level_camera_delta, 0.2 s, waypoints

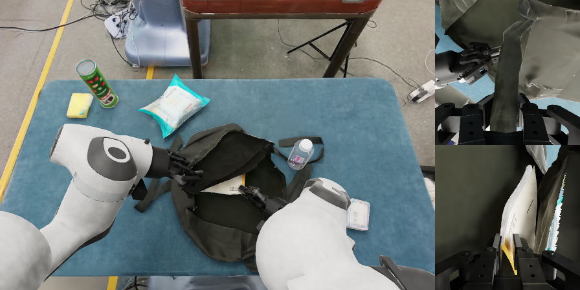R 76 808 191, -65 50 57, -38 -86 33, 12. L -62 659 210, 72 69 5, -46 42 78, 13. Camera 867, -1 92 40, 100 1 0

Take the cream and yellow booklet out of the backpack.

R501502494499499499488 L502499499500501499487
